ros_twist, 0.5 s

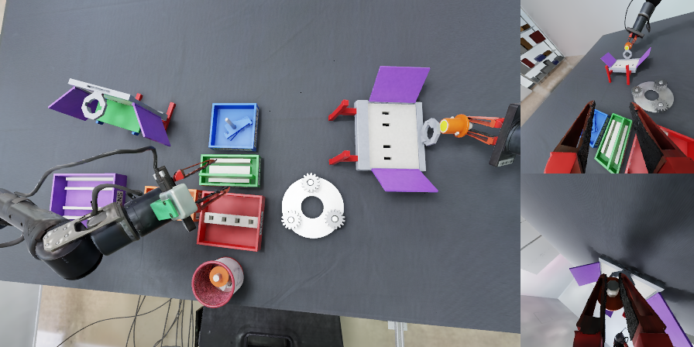R 464 -499 67, 48 54 -69, -86 10 -51, 15. L 356 -42 214, 49 -76 -43, -86 -36 -35, 45. Camera 297 -210 676, 13 19 -97, 1 -98 -19

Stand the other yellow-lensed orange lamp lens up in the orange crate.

right_twist: {linear: {x: -0.018, y: 0.132, z: 0.116}, angular: {x: 0.13, y: 0.15, z: 0.25}}
right_gripper: {position: 0.000}
left_twist: {linear: {x: 0.002, y: 0.004, z: 0.000}, angular: {x: 0.00, y: 0.00, z: 0.00}}
left_gripper: {position: 0.046}
